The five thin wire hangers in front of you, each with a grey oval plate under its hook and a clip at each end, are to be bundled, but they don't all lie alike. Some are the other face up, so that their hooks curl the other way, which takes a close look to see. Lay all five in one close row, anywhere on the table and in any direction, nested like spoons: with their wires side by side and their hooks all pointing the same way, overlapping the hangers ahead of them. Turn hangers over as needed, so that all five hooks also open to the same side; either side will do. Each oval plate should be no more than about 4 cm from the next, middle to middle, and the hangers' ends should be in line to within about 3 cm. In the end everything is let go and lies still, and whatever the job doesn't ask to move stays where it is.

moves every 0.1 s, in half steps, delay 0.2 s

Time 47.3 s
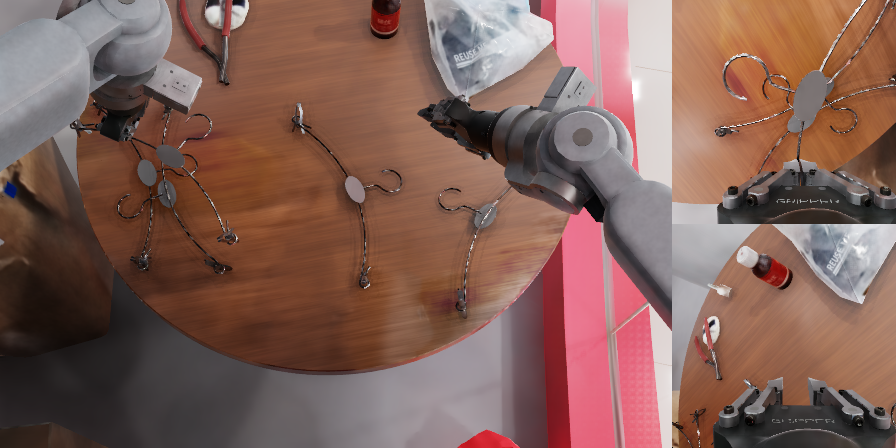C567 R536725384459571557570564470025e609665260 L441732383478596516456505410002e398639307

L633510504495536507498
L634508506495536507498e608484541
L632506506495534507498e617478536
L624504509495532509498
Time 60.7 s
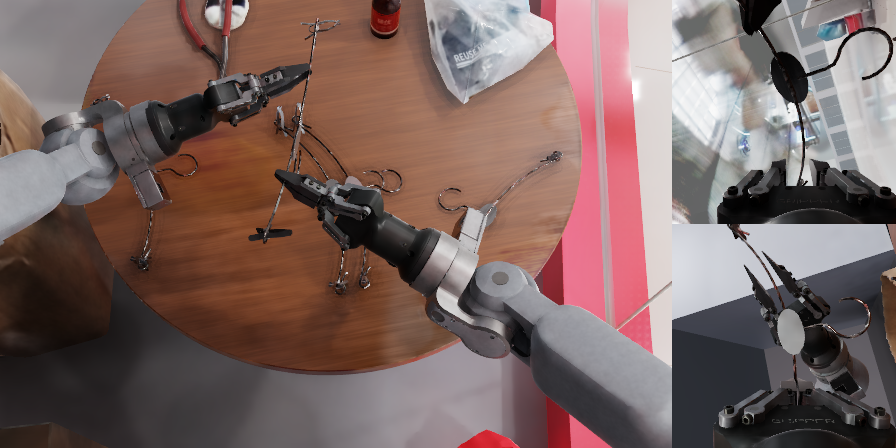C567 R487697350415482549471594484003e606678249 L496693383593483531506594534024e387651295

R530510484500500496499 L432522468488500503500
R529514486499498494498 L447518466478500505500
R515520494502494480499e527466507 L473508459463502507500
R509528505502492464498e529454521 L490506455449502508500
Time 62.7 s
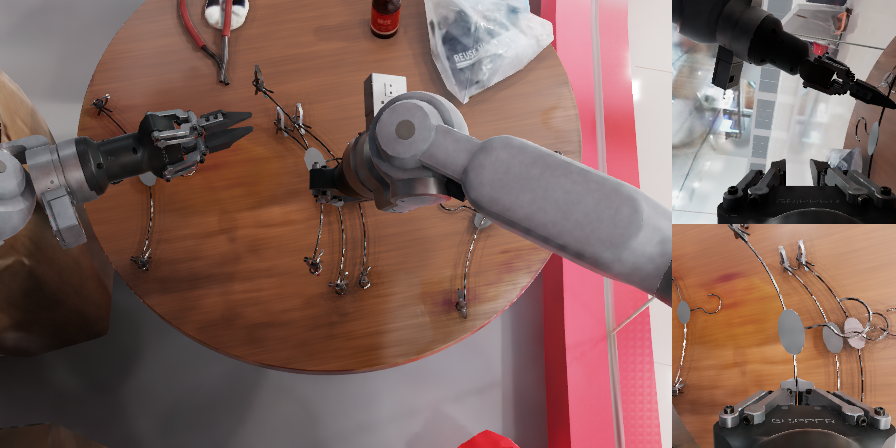C567 R499729355472593524596527507003e594641286 L481697367594509534497599484024e369636280

R509536507501498488498e472486516
R507526507
R507514505
R502506502
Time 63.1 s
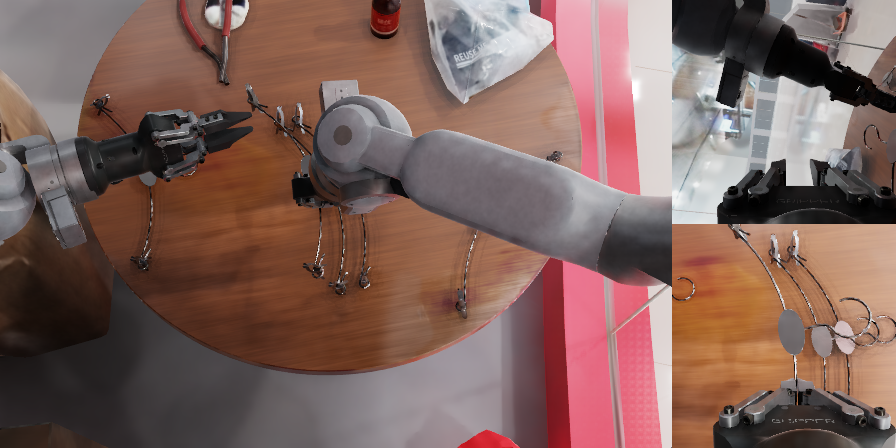C567 R499736357485596524599512512003e584638293 L481697367594509534497599484024e369636280

hold
hold
R500524498502500502498
R500546496502500504498
R502568486500502504498
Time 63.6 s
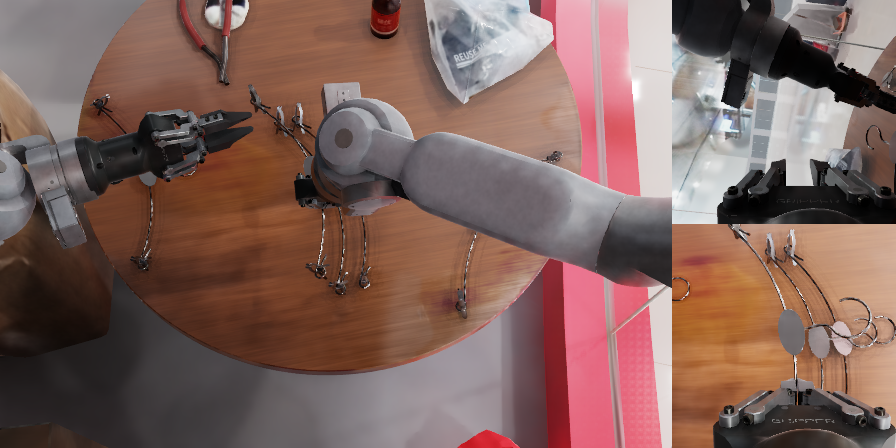C567 R499738358485596525599512512003e584640292 L481697367594509534497599484024e369636280

R505572489502502504498
R505564491
R505552495
R502530502
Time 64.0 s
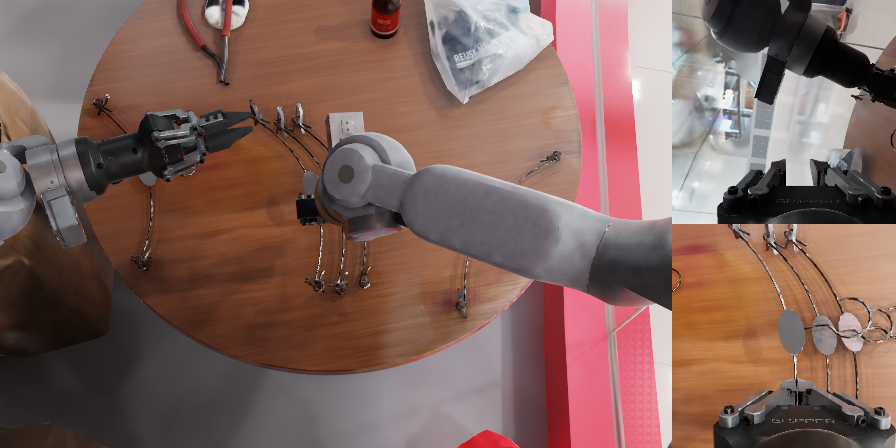C567 R499751355483595526598515512003e584645291 L481697367594509534497599484024e369636280

R500518500
R502508500500500500518
R502504500500500500518
R502502500500500500516
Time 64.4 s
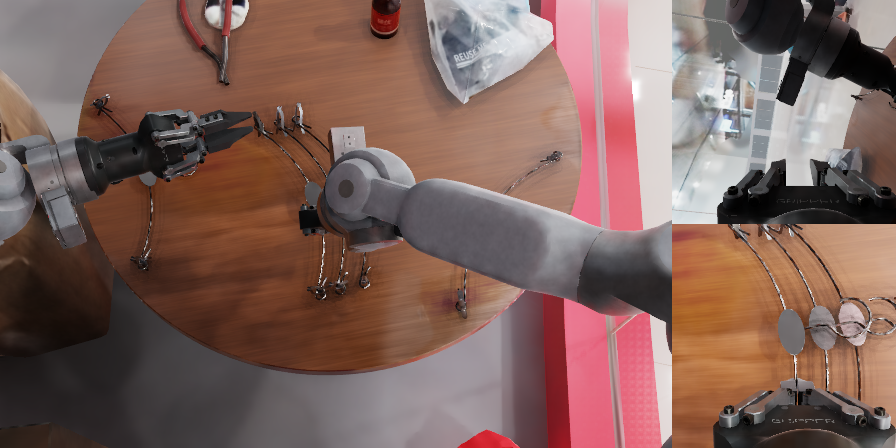C567 R499755355483595526598515511004e583648290 L481697367594509534497599484024e369636280

R502502500500500500506
hold
hold
hold
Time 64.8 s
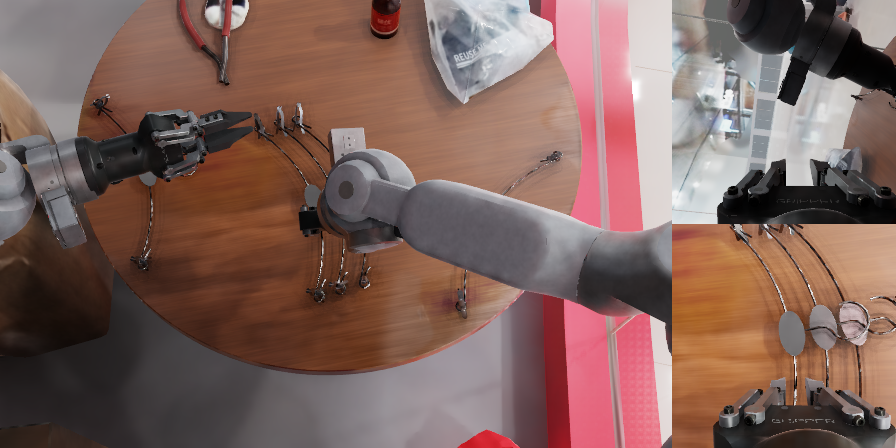C567 R499755355483595526598515512020e583647290 L481697367594509534497599484024e369636280

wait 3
R502480498
R503460496
R505428493
R505410491
R529418490500508500500
R551436490500516500500
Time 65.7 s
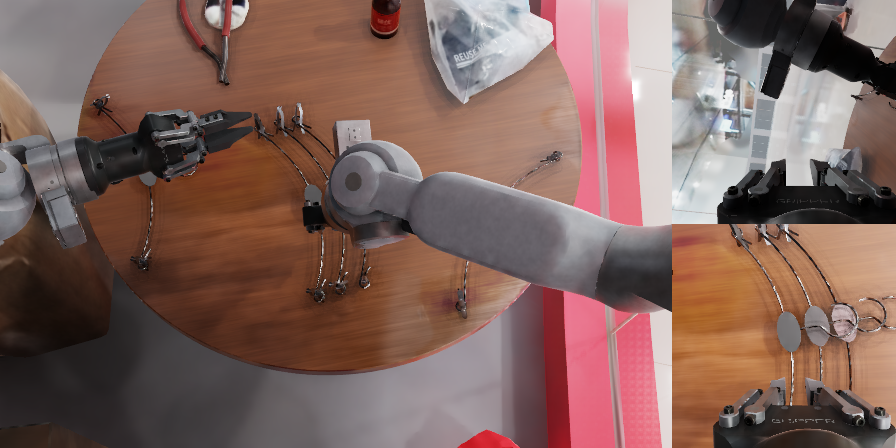C567 R501747354483595526598515511020e587644290 L481697367594509534497599484024e369636280

R593464488498528496500
R621480487495536495500
R639486487493542495500e575510442
R643486486493544495500e573520435
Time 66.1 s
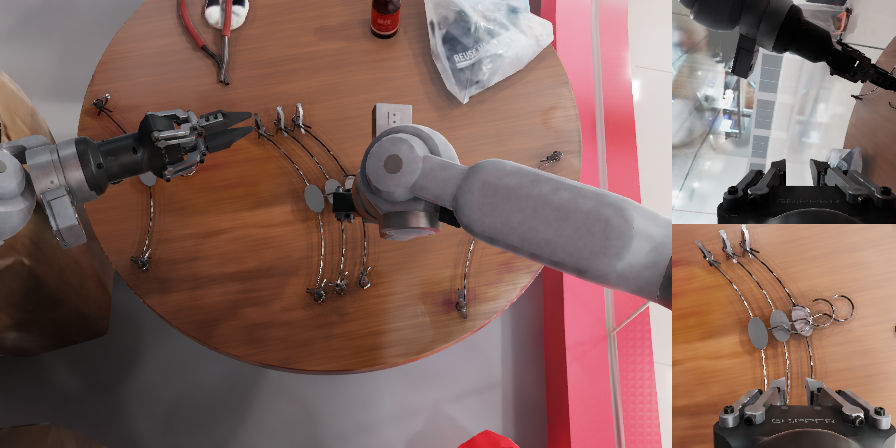C567 R518737351490596526599512492020e599639284 L481697367594509534497599484024e369636280

R633490484494542497505
R629492484494540497505
R596506490496530497500
R564520494498520498500e518524470
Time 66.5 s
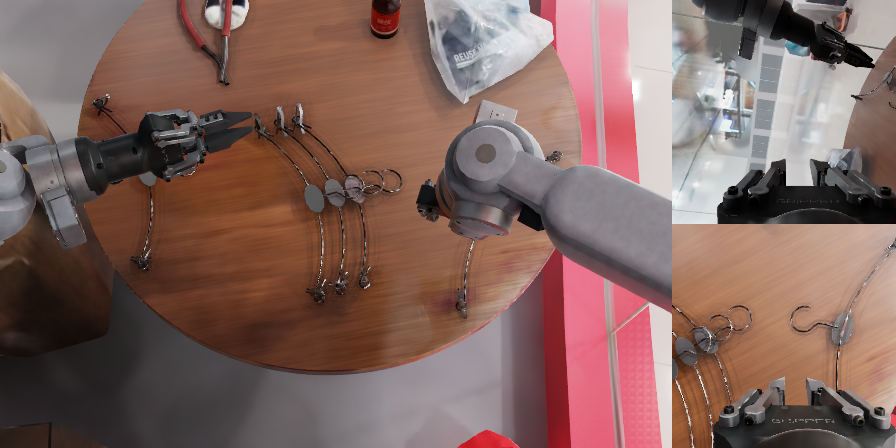C567 R546735348501597523592508462023e611641273 L481697367594509534497599484024e369636280

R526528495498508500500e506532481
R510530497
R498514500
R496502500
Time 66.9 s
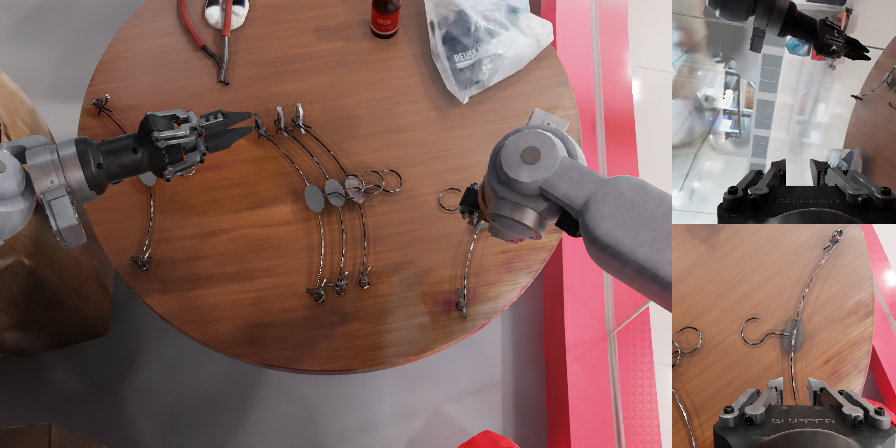C567 R555740348504598522589506454024e614643269 L481697367594509534497599484024e369636280

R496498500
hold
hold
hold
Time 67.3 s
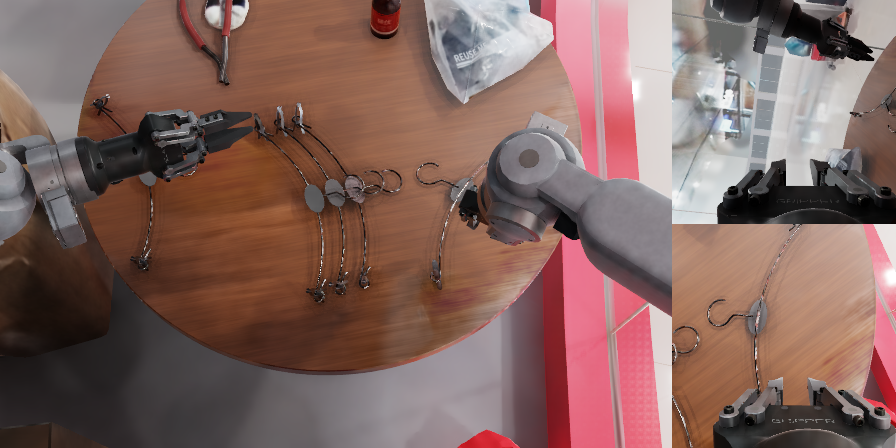C567 R555740348504598522589507454024e614644269 L481697367594509534497599484024e369636280

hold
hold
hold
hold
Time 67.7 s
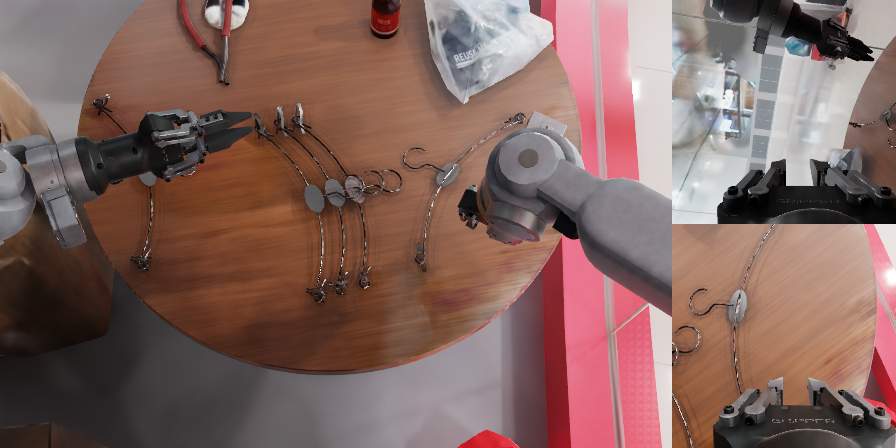C567 R554740348504598522589507454024e613644269 L481697367594509534497599484024e369636280

hold
R492496513
R483494524
R461484561502502502500
R445476589504502501500
R448490585
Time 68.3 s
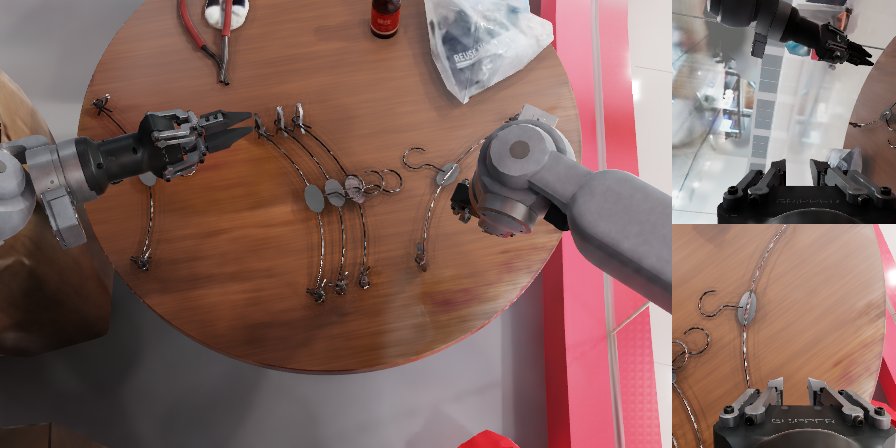C567 R551740351503598522589507454024e611644272 L481697367594509534497599484024e369636280

R463510563502502502500e448528533
R490526530e471532510
R499530506
R504518500
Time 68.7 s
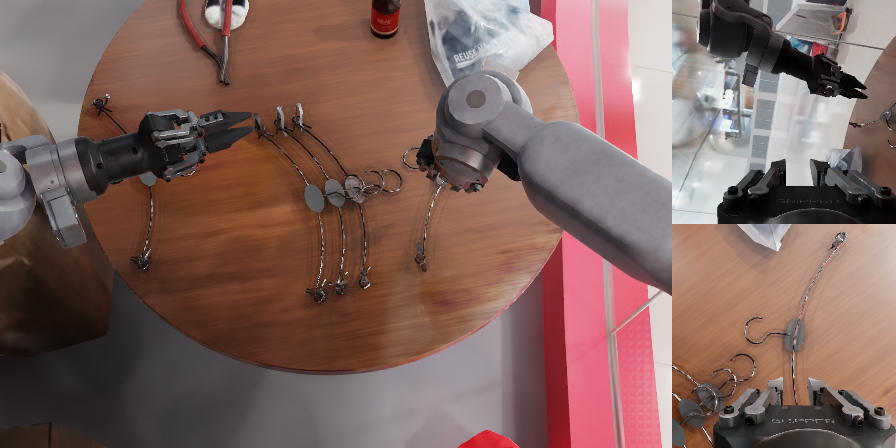C567 R541739366502597524588509454024e600647280 L481697367594509534497599484024e369636280

R502508500
hold
hold
hold
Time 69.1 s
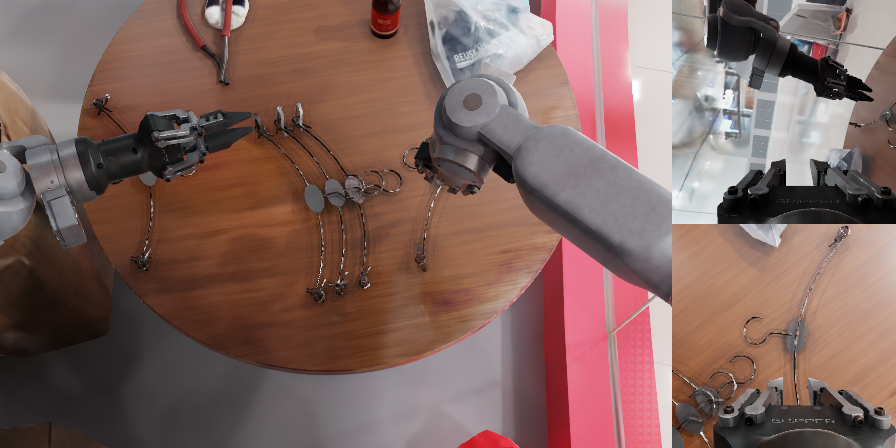C567 R542741366502597524588509454024e598650281 L481697367594509534497599484024e369636280

hold
R502524504
R503544508
R503560508
R503566512498502500500
R503558512
R505548507e476530501
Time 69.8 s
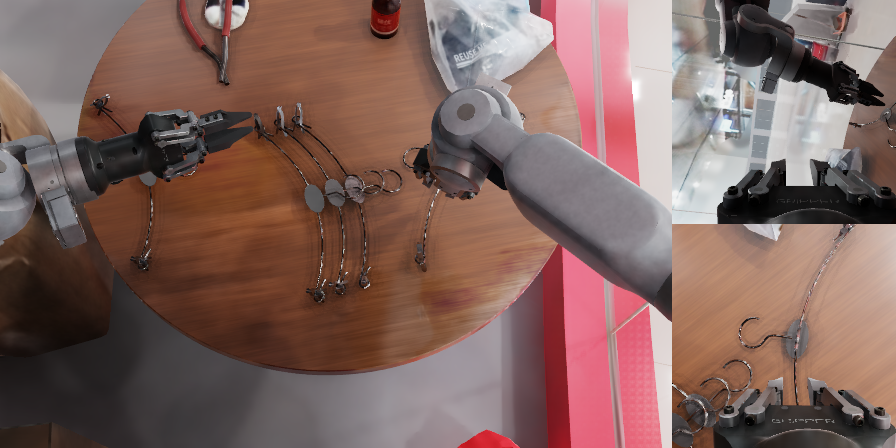C567 R542750368502597524588510454024e596652281 L481697367594509534497599484024e369636280

R505528505e484522498
R498516502
R499504504500500500476
R498500502500500500476
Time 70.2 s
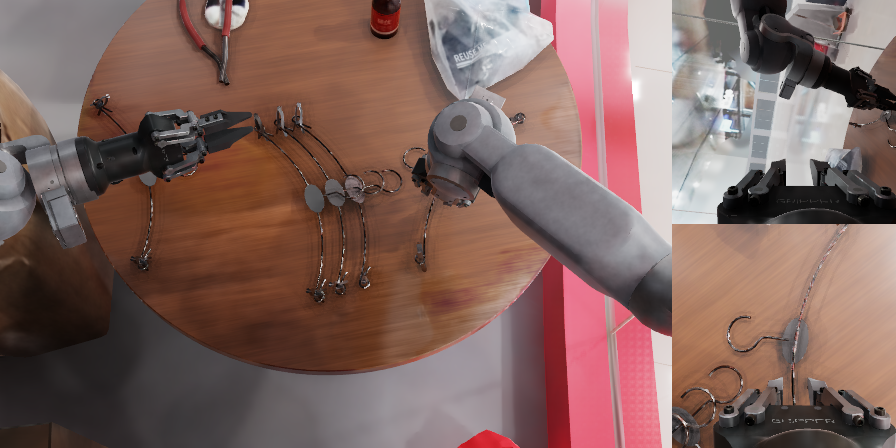C567 R543758369502597523588509453024e592657281 L481697367594509534497599484024e369636280

R500500502500500500484
hold
hold
hold
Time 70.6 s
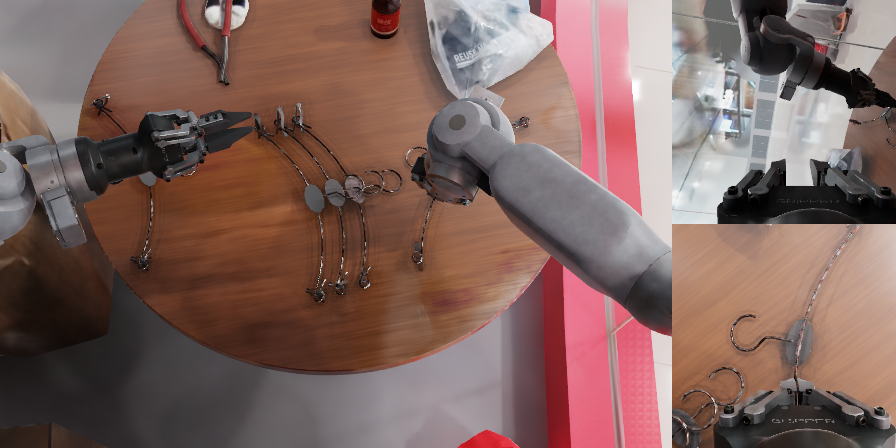C567 R542758369502597523588509453003e592657282 L481697367594509534497599484024e369636280

R500482500
R500464500
R499428504
R499406504
R495398507502500504499
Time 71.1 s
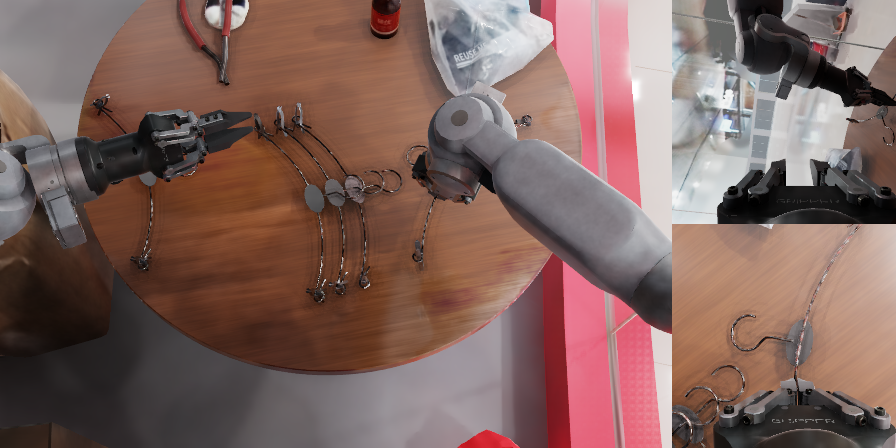C567 R543753368503598522588508453003e594654282 L481697367594509534497599484024e369636280

R492402503503498506499
R478420499510496519499e541494471
R461436495516494530499e554512451
R447454480520492544499
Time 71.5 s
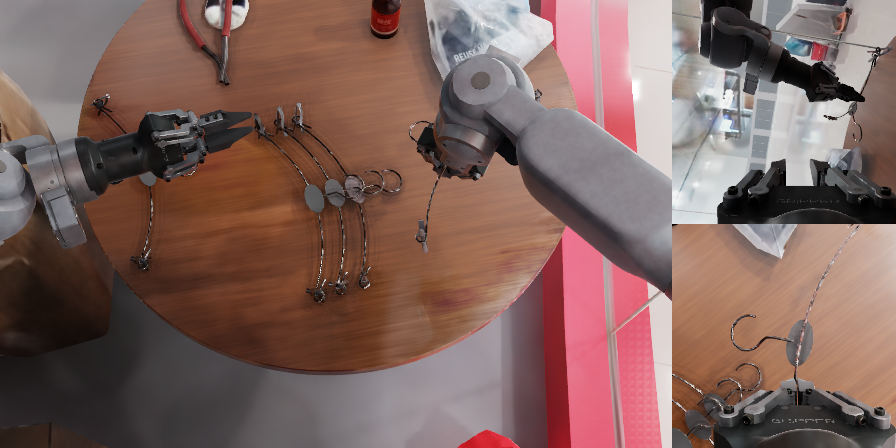C567 R540733370496597526588515455003e600650278 L481697367594509534497599484024e369636280

R435456478523488552498
R439458475523488554498
R439458475523488554498
R440460475523490552498
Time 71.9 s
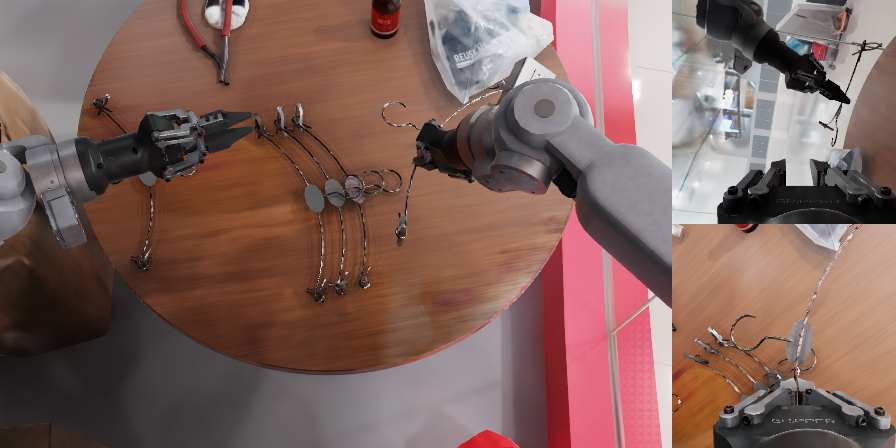C567 R528724367462584538579551466003e611654266 L481697367594509534497599484024e369636280

R443462477523490552498
R443464477520490550498
R447466478520490548498
R449466480520492548499
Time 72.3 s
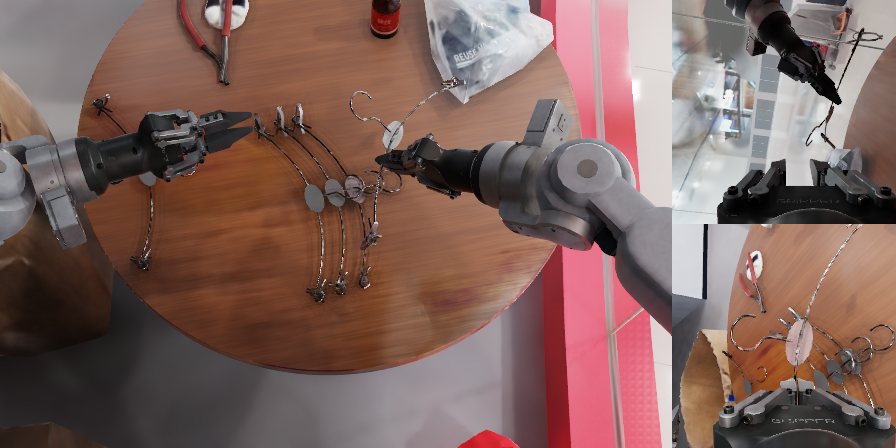C567 R517716363434560546559579481003e616660255 L481697367594509534497599484024e369636280

R451470482518492548499
R449472482518492546498
R448470484518492546498
R448470484518492546498
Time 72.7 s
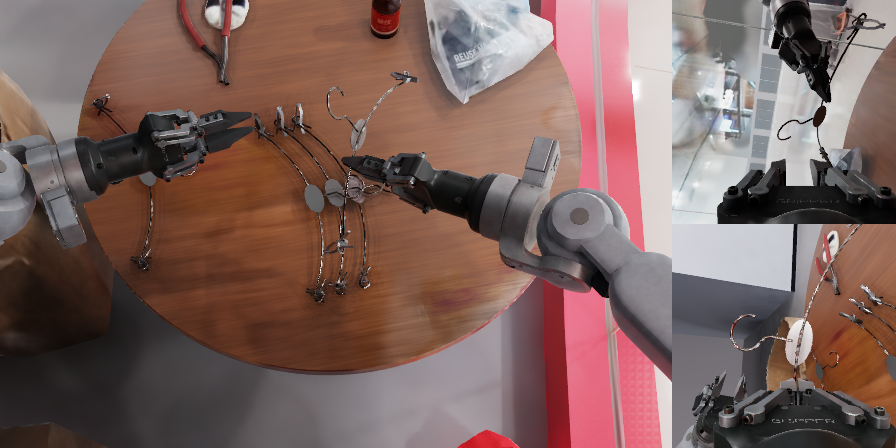C567 R504707359414522547525597500003e613669249 L481697367594509534497599484024e369636280

R448470486520492546498
R452472488517492542499e441538531
R454476490515492540498e438532538
R469488494511494525498
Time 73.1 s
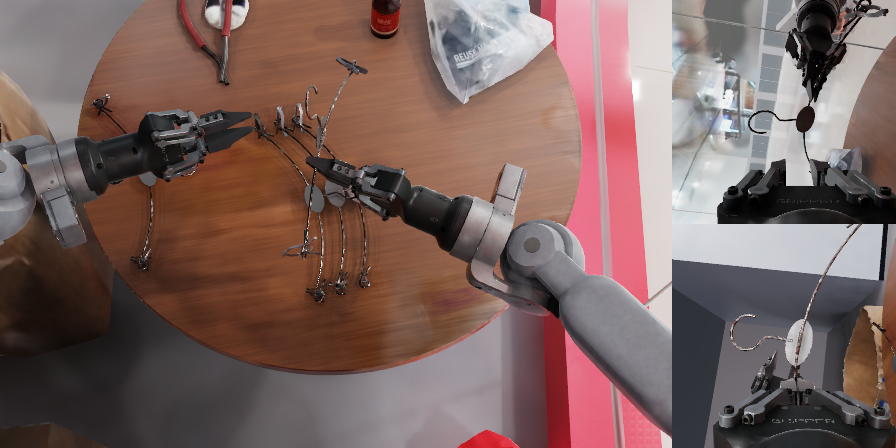C567 R495700356410490542495599513003e605678251 L481697367594509534497599484024e369636280

R482498498506498513498
hold
hold
hold
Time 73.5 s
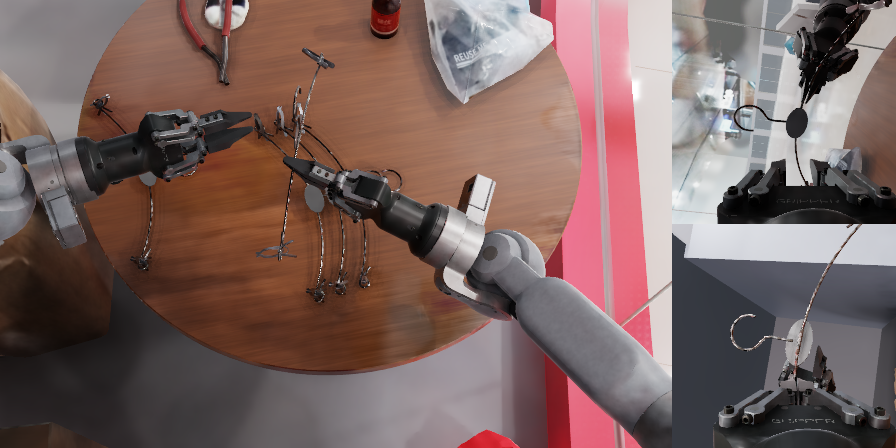C567 R489698354412472538478596520003e596682256 L481697367594509534497599484024e369636280

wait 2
L521504509498498500500
L545506521496498500500
L563506524494498501500
L566504532494498503500
